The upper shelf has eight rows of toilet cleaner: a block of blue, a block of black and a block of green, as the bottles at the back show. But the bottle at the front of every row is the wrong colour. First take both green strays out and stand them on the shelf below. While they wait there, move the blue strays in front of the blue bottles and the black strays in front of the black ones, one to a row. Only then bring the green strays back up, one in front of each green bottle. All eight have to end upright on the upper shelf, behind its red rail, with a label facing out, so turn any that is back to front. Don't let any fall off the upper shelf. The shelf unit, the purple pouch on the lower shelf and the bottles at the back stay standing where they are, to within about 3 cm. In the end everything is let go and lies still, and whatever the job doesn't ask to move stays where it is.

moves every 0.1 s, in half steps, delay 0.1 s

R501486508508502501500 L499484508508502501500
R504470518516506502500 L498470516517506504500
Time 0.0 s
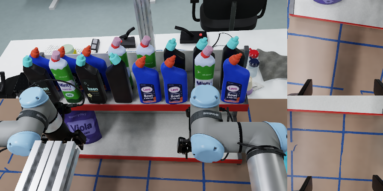C548 R520723369500600500600500494088 L404724387505600502600495502087

R510430541539512507500 L497428539540514509495
R515392561560520510500 L498392557559520514495
R520354582580526511491 L496354575579528519491
R524326596595530513491 L496324589594532521491
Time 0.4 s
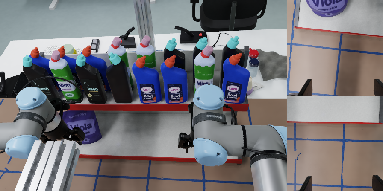C548 R521716374498599513599503490088 L403717391503599516600498496086

R527308603605534516487 L497304595602536524490
R529296607609536517487 L496292600609536525492
R531290607613536516491 L496286600611538525490
R531286607613536516492 L496284600611538527492
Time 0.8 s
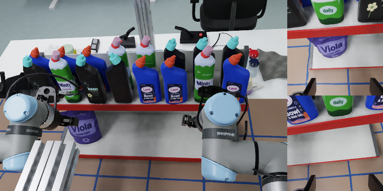C548 R524695387497585553597515480077 L403695403499584554598511484077

R531288603611536517491 L497286597611536527491
R528290601611534517492 L495290594609536525492
R526310587599530514493 L496310583598532523492
R523334578589528514493 L496332573588528520494
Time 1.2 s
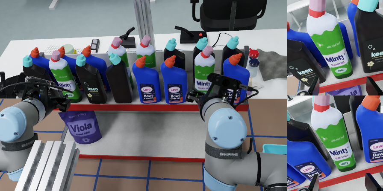C548 R528669400504552585592532477069 L403670416504551586593530478069

R516372558568520511500 L498372555567522517500
R512404543552516509500 L498404541550516513500
R508436527533510505500 L497440525532510510500
R504462516521506503500 L498464514519506505500
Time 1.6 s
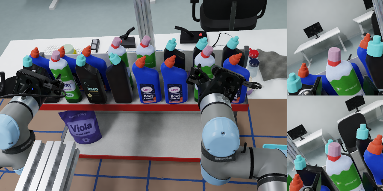C548 R530653408511524597588543480065 L402653423510524597588543480064

R501480508510504501500 L499480508510502503500
R501490504 L499488504
R500494502 L500494502
R500496500 L500496502
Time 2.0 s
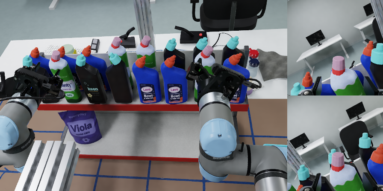C548 R530650410513518598587545480064 L402650425511518598587546481064

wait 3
R500500516 L502498516
R502500530 L502500530
R505506564 L505504562
R509508590 L504510588
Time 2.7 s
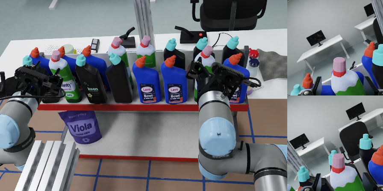C548 R531649411513517598587545480064 L402650426511518598587546482064

R511512606500500500493 L509514604500500500492
R512516611500500500493 L509516610500500500492
R509516596500500502491 L509514594500500500490
R509514578 L509512576
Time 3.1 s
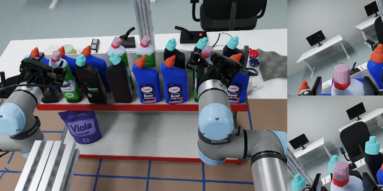C548 R532650423513517598587545480061 L403651438511518598587546482061

R505510552500500500460 L507510551500500500460
R502506532500500500460 L504506532500500500460
R503504518500500500460 L503504518500500500460
R501502510500500500460 L501502508500500500460
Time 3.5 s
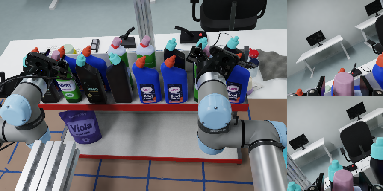C548 R532652430513517598587545480048 L404652445511518598587546482048

R501502504500498500460 L501500504500500500460
R500502502500498500471 L500500502500502500470
R500480500500498500470 L500478500500500500470
R500460500500500500471 L500458498500500500470
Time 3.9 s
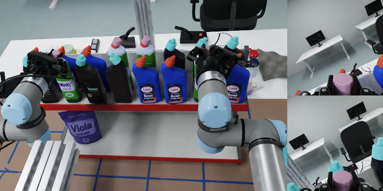C548 R532652431513517598587545481030 L404652446511518598587546482030

R500444500 L500444498
R500434498 L499434496
R500446498 L499446496
R499460496 L499460494
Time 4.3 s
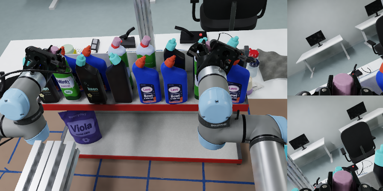C548 R533647431513518598587545481030 L404647446511518598587546482030

R499476496 L499474496
R499484496 L499484496
R499490496 L499490496
R500492498 L499492496
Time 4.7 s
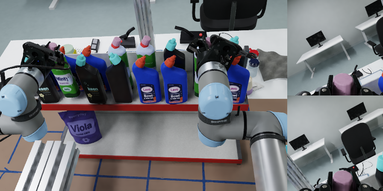C548 R533644431513518598587545480030 L404644446511518598587546482030

R500494498 L499494496
R500494498 L499494496
R500494498 L499494496
R500494498 L499494496
R500494498 L499494496
R500496498 L499496496
R500496498
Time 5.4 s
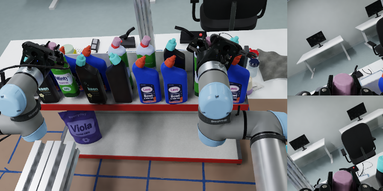C548 R533643431513517598587545481030 L404643446511518598587546482030

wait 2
L500504502
L500504502
L500504502
L500504502
L500504502
L500504502
R497502482 L498504484
R495500466 L495504466
R491502419 L492504412
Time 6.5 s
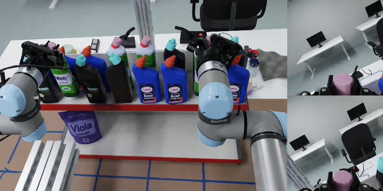C548 R532643430513517598587545481030 L404643445511518598587546482030

R487502377 L487500364
R485542353 L502544344
R488582342 L520586340
R494638372 L546640370
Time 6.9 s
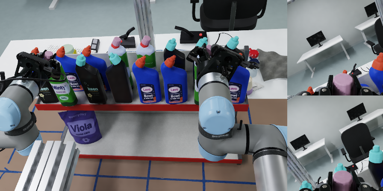C548 R531644418513517598587545481030 L403645432511518598587546482030

R501680403 L567678400
R507710432 L581702426
R509726452 L589716441
R511734460 L592724451
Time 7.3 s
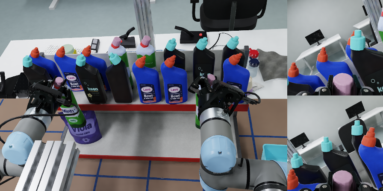C548 R531663405513517598587545481030 L410664419511518598587546482030

R511740466 L595728454
R512742468 L595728456
R512742468 L595728458
R515730492 L595722475
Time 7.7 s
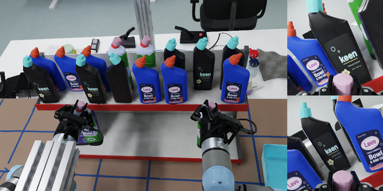C548 R532691401513517598587545481030 L421691414511518598587546482030

R516718514 L594714493
R518666556 L578668540
R519620592 L564624582
R518578596 L546580595
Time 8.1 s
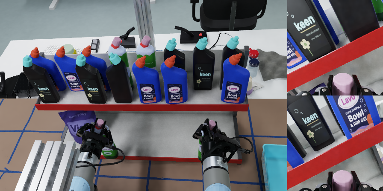C548 R534716402513517598587545481030 L432717414511518598587546482030

R515550595 L530550597
R509538567 L518536570
R506532544 L509530547
R501524524500500500525 L504520528500500500524
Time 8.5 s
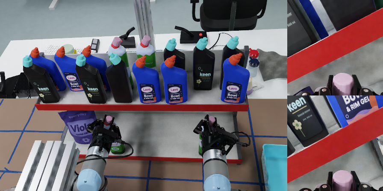C548 R536723413513517598587545481030 L437725424511518598587546482030

R502518512500500500525 L502514514500500500524
R501512506500500500525 L501506508500500500524
R501508504500500500525 L499502504500500500524
R500508502500500500518 L498500502500500500521
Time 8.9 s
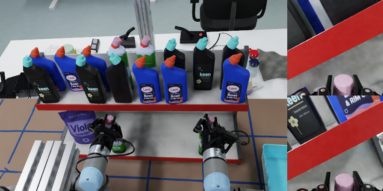C548 R536725415513517598587545481045 L437727427511518598587546482041

R500506502 L498502502500500500505
R500506502
R500506502
R500506500
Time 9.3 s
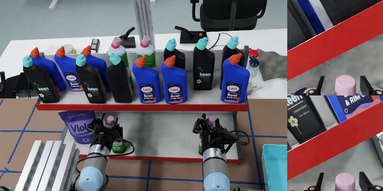C548 R536726415513516598587545481055 L437727427511518598587546482054

R500506500
R500506500
R500506500
R500504500
R500504500
hold
R497500482 L498496484
R495496464 L498494470
R492480414 L493486424
R490460372 L490476384
R512408381504500497500 L523442378504500501500
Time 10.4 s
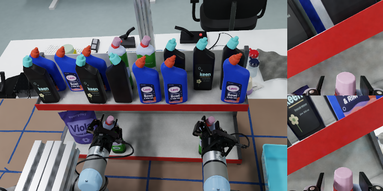C548 R536726411513517598587545481055 L437726424511518598587546482054

R535362404508500497500 L557410385506500501500
R559322445512500496500 L598380420508502503500
R576294479514500496500 L627362452510502503500
R587278500516500496505 L646348477512502502500
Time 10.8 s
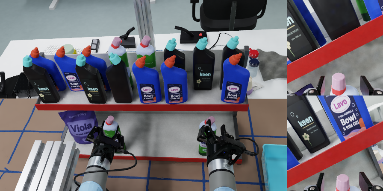C548 R539712399513514598587545482055 L442717411511516598587547483054

R593268513517500494505 L658340492512500502500
R593268517517500494507 L663338499512500502505
R594268519517500494507 L666338505512500502505
R585290518515500494500 L669340507513500504506
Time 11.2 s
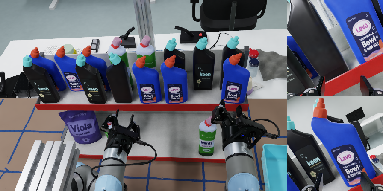C548 R550685401513508599588545485060 L460699410511511599586548485054

R575310516514500496500 L669338507513500504506
R558352512510500497500 L664342505513500504500
R544386508508500497500 L660346506512500502500
R529426504 L642364504510502503500
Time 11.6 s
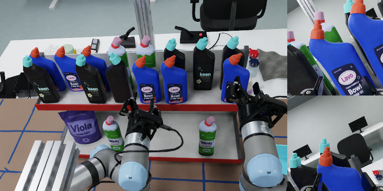C548 R559663403513502599589544488062 L480679411511506599585551488060

R516454502 L626380503510502503500
R508474501 L597408501508502501500
R504484499 L573432500
R502490498 L548456499
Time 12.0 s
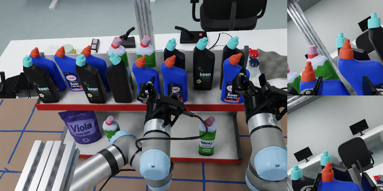C548 R562656404513500599589543488062 L495664412512501599585552489060

R502494498 L528476498
R500494498 L516488498
R500494498 L510494499
R500496498 L506498497
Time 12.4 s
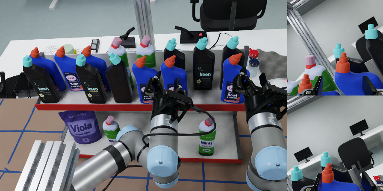C548 R562656404513500599589543488062 L500660412512500599585552490060

R500496498 L504500497
R500496498
R500496498
R500496498
R500496498
R500496498
hold
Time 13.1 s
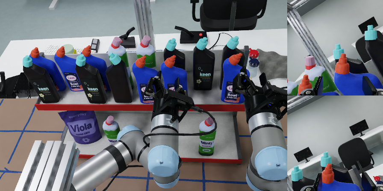C548 R562655404513500599589543488062 L500660412512500599585552490060

hold
L502500516
L506500529
L511498561
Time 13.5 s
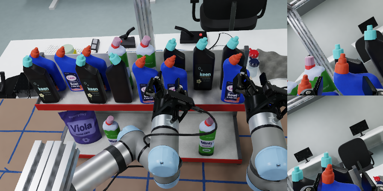C548 R562655403513500599590543488062 L500660412512500599585552490060

L513496591
L515496605500498500496
L514496611
L509498596500498500494
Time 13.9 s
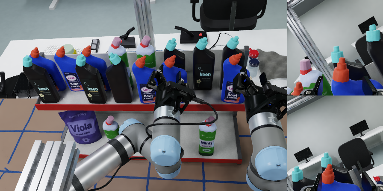C548 R562655403513500599590543488062 L502660421512500599585552490060

L507498580
L504498554500500500460
L501498536500500500460
L499498520500500500460
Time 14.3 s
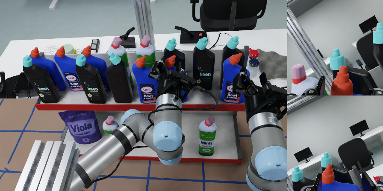C548 R562655403513500599590543488062 L504660431512501599585552490055

L498498512500500500460
L497498506500500500460
L499500504500500500468
L497478505500500500468
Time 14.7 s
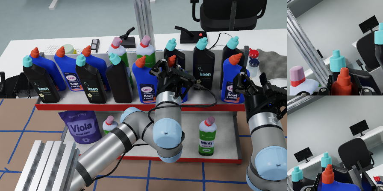C548 R562655403513500599590543488062 L504660432512501599585552490032

L497458505500500500468
L496442503
L496432503
L496442501
